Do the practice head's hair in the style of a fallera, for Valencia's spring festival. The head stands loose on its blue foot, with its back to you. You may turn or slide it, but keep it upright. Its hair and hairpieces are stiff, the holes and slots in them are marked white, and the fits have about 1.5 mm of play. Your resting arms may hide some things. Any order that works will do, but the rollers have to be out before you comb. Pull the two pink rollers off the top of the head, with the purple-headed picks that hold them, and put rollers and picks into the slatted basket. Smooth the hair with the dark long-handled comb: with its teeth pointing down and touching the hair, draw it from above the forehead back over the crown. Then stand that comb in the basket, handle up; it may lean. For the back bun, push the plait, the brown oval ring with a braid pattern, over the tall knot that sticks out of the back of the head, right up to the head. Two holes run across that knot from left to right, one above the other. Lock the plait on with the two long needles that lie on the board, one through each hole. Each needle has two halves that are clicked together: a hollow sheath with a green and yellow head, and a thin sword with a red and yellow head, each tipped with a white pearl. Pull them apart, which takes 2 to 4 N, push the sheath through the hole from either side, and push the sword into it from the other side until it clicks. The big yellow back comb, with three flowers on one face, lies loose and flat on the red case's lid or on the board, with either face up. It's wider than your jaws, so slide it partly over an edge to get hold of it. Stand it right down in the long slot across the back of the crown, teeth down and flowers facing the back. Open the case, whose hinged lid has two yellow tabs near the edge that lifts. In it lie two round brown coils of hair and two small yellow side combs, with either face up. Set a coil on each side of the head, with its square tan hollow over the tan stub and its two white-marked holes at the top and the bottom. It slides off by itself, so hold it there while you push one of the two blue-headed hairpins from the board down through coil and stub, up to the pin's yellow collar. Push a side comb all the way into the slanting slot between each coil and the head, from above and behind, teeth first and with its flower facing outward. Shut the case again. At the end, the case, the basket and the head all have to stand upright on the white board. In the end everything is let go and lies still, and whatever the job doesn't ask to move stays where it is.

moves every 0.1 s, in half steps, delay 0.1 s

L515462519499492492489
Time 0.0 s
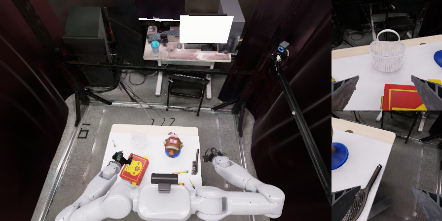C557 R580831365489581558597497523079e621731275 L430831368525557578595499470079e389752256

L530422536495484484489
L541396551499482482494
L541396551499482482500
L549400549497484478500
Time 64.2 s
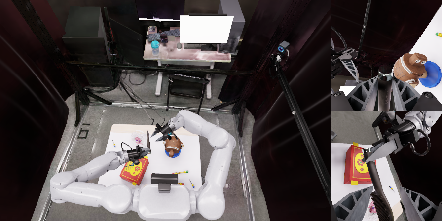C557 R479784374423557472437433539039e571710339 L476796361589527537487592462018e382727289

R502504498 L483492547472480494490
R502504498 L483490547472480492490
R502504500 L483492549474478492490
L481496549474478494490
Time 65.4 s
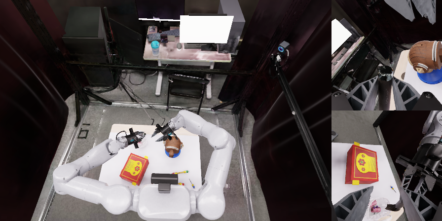C557 R480784374423558472436434539039e571710339 L464794393570543557535549420018e384725299

L483518545472480492490
L485520545472478492490
L483522545470478494490
L485522545472480494490
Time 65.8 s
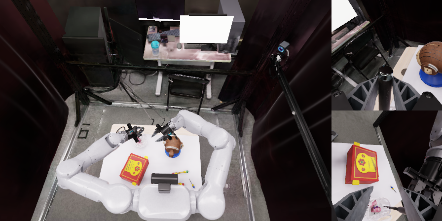C557 R480785374423558472436434539039e571710339 L460797401564550559550532419018e386725304

L483524547472480492490
L485530547470480492490
L485530543474480494490
L490526535478484497490
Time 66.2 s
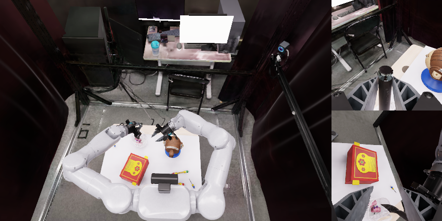C557 R480785374423558472436434539039e571710339 L456802411558558557564512424018e390726312

L490522525482488497490
L495514514490494497490e507514511
L497514510492494497490e507514509
L495516512490494497490
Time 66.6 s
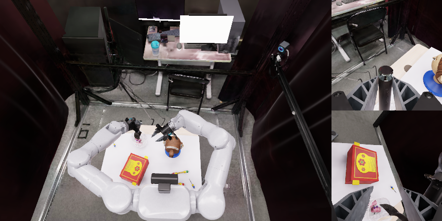C557 R480785374423558472436434539039e571710339 L454805417555563556571501429018e393727317

L495514514490494499490
L497512510492496499490
L500510506494496498490
L498510506494496498490
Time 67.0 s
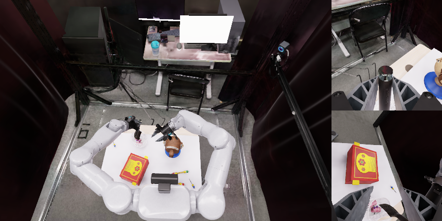C557 R480785374423558472436434539039e571710339 L453806419553565555573497432018e395728319

L498512506492496499490
L499512508492496499490
L502508504
L502506498
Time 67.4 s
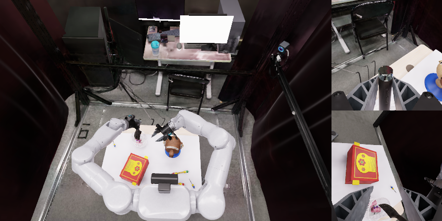C557 R480785374423558472436434539039e571710339 L453808421552566554575494435018e396728321

L502504496
L502504496
L502504496
L502504496
L502504496
L502504496
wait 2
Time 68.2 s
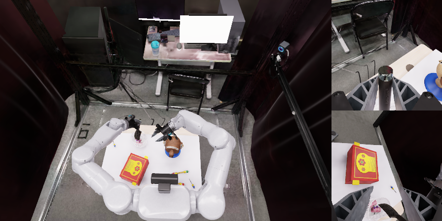C557 R480785374423558472436434539039e571710339 L453808421552567553575494435018e397729322

hold
L498520498494504498490
L496536498488508495490
L490546499492504497490
L490542499496502500490
L494538494
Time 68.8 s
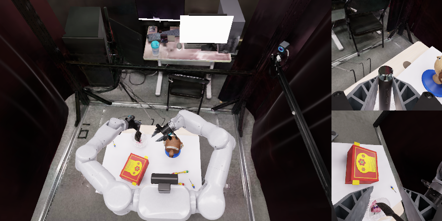C557 R480785374423558472436434539039e571710339 L452814421556568548572488432018e399731324

L496520498
L498518496
L496518498
L496520496
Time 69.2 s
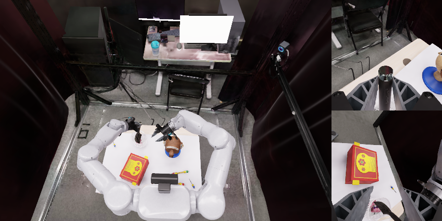C557 R480785374423558472436434539039e571710339 L452819420556568547572488432018e401733325

L496516498
L496514498
L496514498
L496514498
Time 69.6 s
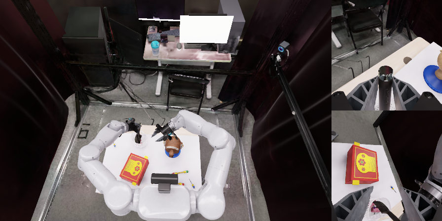C557 R480785374423558472436434539039e571710339 L452821419556568547572488432018e401734326

L498512498
L498508498
L498504500
hold
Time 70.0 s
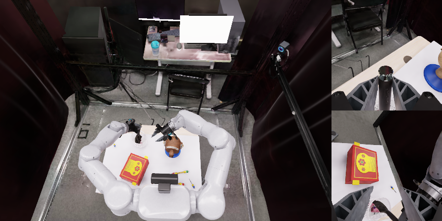C557 R480785374423558472436434539039e571710339 L452823419556568547572488432018e402735326

hold
L498506500
L498512500
L498514498
L498512498
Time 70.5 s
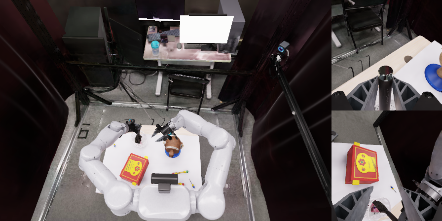C557 R480785374423558472436434539039e571710339 L452824419556568547572488432018e402736326

L498512498
L500512500
L500514500
L498514500
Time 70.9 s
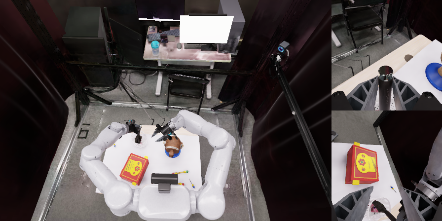C557 R480785374423558472436434539039e571710339 L452826419556568547572488432018e403737327

L498512498
L498512498
L498514500
L498514500
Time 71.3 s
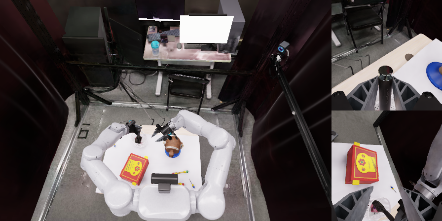C557 R480785374423558472436434539039e571710339 L451828419556568547572488432018e404738327

L500514500
L500512498
L498512498
L498512500
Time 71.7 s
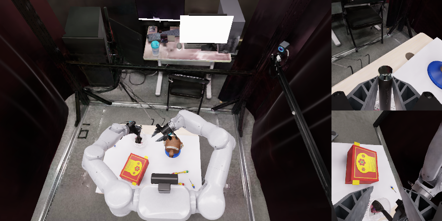C557 R480785374423558472436434539039e571710339 L452831419556568547572488432018e405740328

L498514500
L500512500
L498508500
L500500500
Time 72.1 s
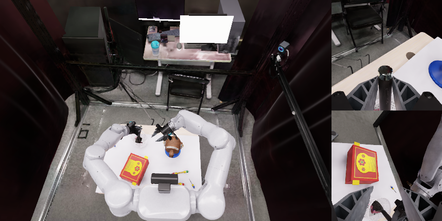C557 R480785374423558472436434539039e571710339 L452832419556568547572488432018e405741328

hold
hold
hold
hold
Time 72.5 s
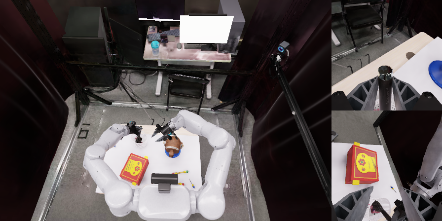C557 R480785374423558472436434539039e571710339 L452832419556568547572488432018e406741328

hold
hold
L500500502502500500519
L500500502500500500519
L500500500500500500515
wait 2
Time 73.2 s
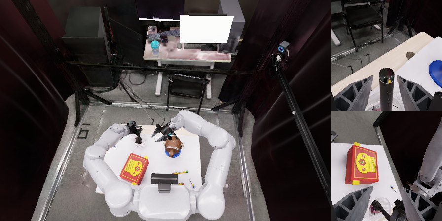C557 R480785374423558472436434539039e571710339 L452832419556568547572488432036e405740328

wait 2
L487484489
L473468478
L464460474
L464460472
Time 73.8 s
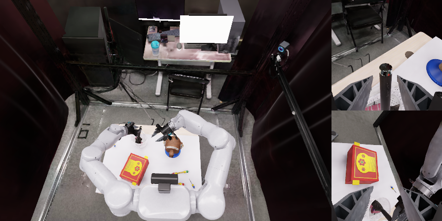C557 R480785374423558472436434539039e571710339 L448828416556568547572488432036e400737324

L469480454495506508522
L474498438493510516522
L484502443493510516512
L484508443493512516500
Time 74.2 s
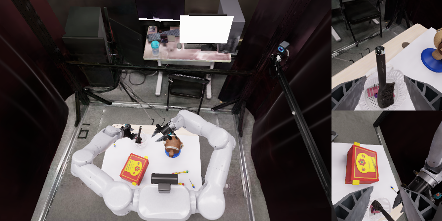C557 R480785374423558472436434539039e571710339 L443826406553574542570491429057e394732318

L484514439491514519500
L486518437491512519500
L488514439491512517500e482498471
L484516433491514519500e482502469
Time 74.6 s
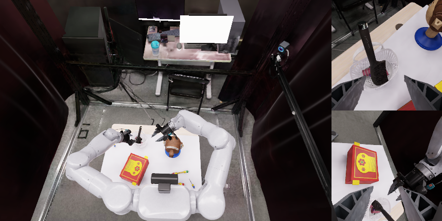C557 R480785374423558472436434539039e571710339 L439829394545583532563496423057e391729313

L488514437491512517500
L490516435491512517500
L486516435491514519500
L486518437491512517500
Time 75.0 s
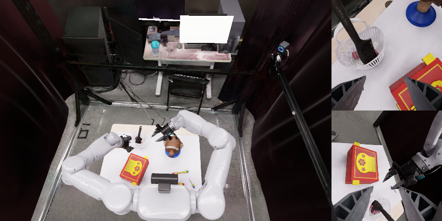C557 R480785374423558472436434539039e571710339 L436833380535591523556499417057e388728308

L488516437491512517500
L486518433491514519500
L488516437491514517500
L486516437491512519500
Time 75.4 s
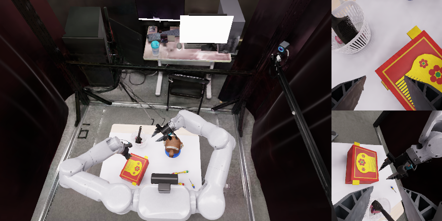C557 R480785374423558472436434539039e571710339 L432837367523596514548501412057e386727305

L486518435491512519500
L490516439491512517500e495510486
L495510462493508510500e497510488
L498508468496506506500
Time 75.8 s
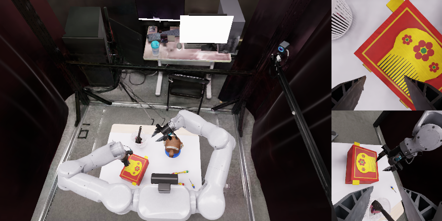C557 R480785374423558472436434539039e571710339 L429840355511599506540502408057e385728303

L492508467495506510500
L494510466495506510500
L496508474496504506500
L497508478496504506500
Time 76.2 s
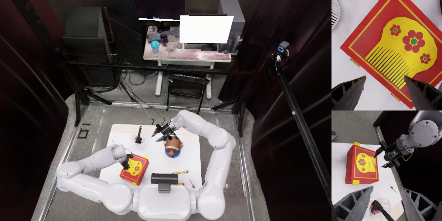C557 R480785374423558472436434539039e571710339 L428842349506600504536502407057e385728302

L495506482496502506500
L499506484498502504500
L499504486498504504500
L497504484
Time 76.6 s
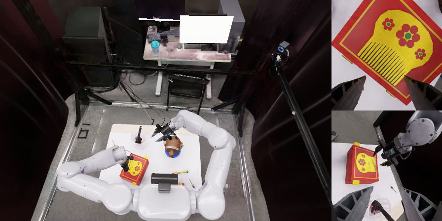C557 R480785374423558472436434539039e571710339 L427843346502600502534501406057e385728302

L497504486498502504500
L497504490
L500502494
L500502496
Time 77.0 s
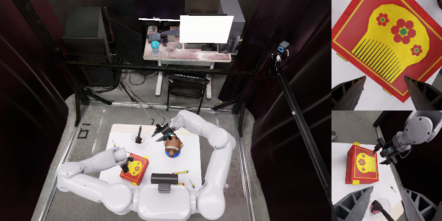C557 R480785374423558472436434539039e571710339 L427843344500600501533501406057e385729302

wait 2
L500512498
L500520498
L500518498
L500514498
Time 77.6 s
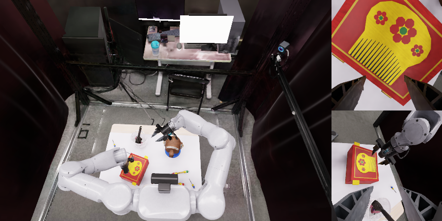C557 R480785374423558472436434539040e571710339 L427845344500600501533501406057e386729303

L502512500
L502512500
L502512500498500500500
L500508500
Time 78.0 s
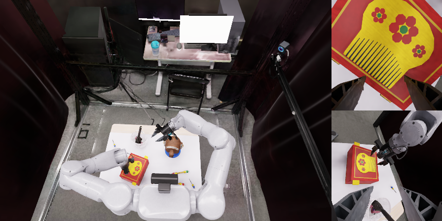C557 R480785374423558472436434539040e571710339 L427848344500600501533501406057e386730304

L502508502
L502510502
L502506502
L500502500
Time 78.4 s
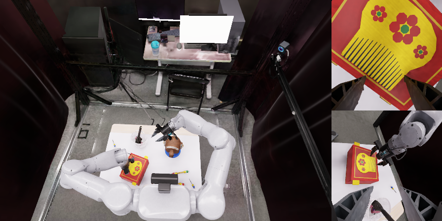C557 R480785374423558472436434539040e571710339 L427849344500600500533500406057e387731305

hold
L500498498
L500496498
L500492500
L506494502
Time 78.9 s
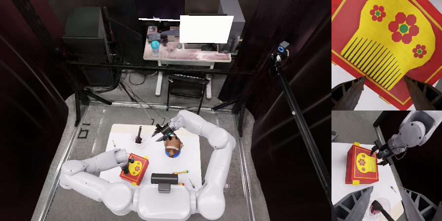C557 R480785374423558472436434539040e571710339 L427849343500600500533500405057e387731305

L510498503
L514498503
L514498503
L514500503
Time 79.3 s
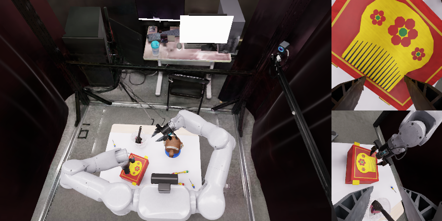C557 R480785374423558472436434539040e571710339 L428848344500600500533500406057e387731305

L516500503
L516498503
L516498503
L514500503
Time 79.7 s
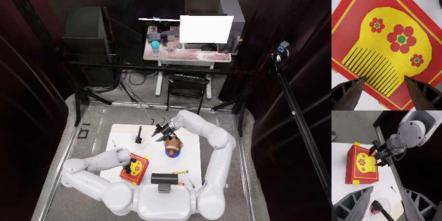C557 R480785374423558472436434539040e571710339 L431848344500600500533500406057e388731307

L514500503e509494517
L516500501e509492519
L516498501
L516500501
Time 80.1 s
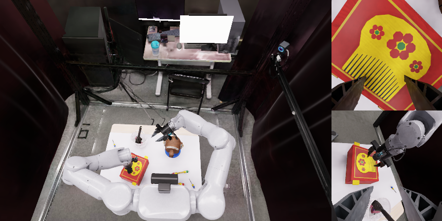C557 R480785374423558472436434539040e571710339 L433848345500600500533500406057e389731310

L514500503
L514500503
L514500503
L514500501
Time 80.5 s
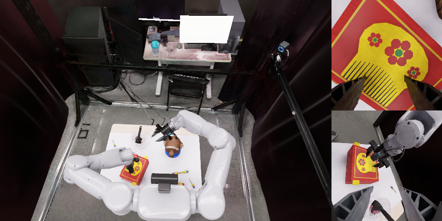C557 R480785374423558472436434539040e571710339 L435848345500600500533500406057e390731311

L514500501
L516500501e511492519
L516500501e513490521
L514498501
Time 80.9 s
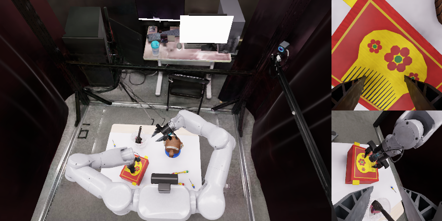C557 R480785374423558472436434539040e571710339 L438848345499600500533500406057e391731313

L514500501
L516500501
L516500503
L514500501
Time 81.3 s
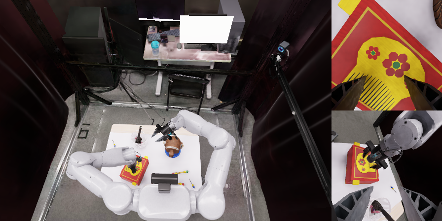C557 R480785374423558472436434539040e571710339 L440848346500600500533500406057e393730316

L514500501e513492519
L514500503e515488521
L514498503
L514500503
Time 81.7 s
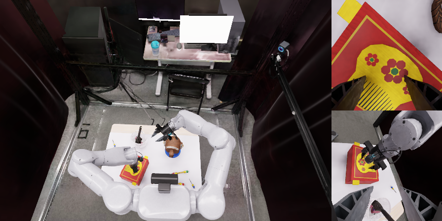C557 R480785374423558472436434539040e571710339 L443848346500600500533500406057e394729319

L514500503
L510500503
L504500500e505494508
Le506492506
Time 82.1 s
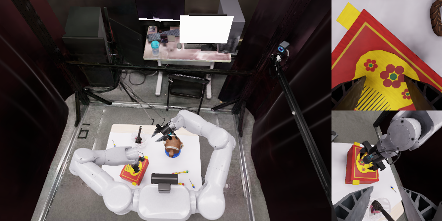C557 R480785374423558472436434539040e571710339 L444848346500600500533500406057e396730320

hold
hold
hold
L488488499
L478476497
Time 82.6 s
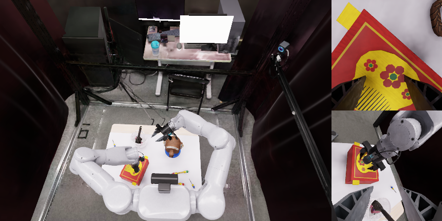C557 R480785374423558472436434539040e571710339 L444848346500600500533500405057e395728320

L456480497
L444492494
L458498495
L466500498e493484487
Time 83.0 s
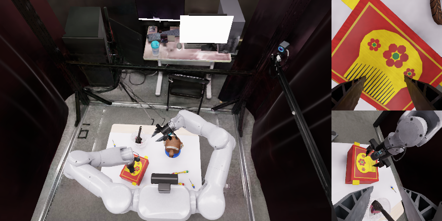C557 R480785374423558472436434539040e571710339 L436846345500600500532500405057e392725315

L468500500e493484489
L464498500
L472498500
L478498501
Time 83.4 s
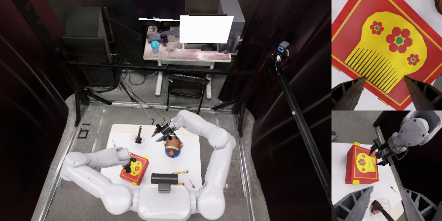C557 R480785374423558472436434539040e571710339 L430846344500600500532500405057e390723312

L484502501
L490506501
L490508499
L490510497
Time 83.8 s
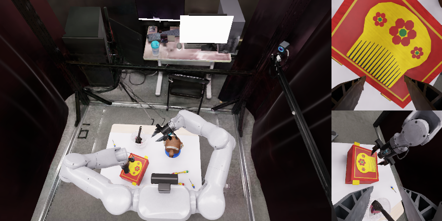C557 R480785374423558472436434539040e571710339 L427846344500600500533500405057e389723311

L488510497
L490508499
L494504500
hold
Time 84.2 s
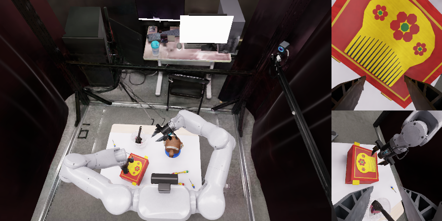C557 R480785374423558472436434539040e571710339 L426848344500600500533500406057e389723311

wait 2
L498504498
L498506498
L500508500
L500508502
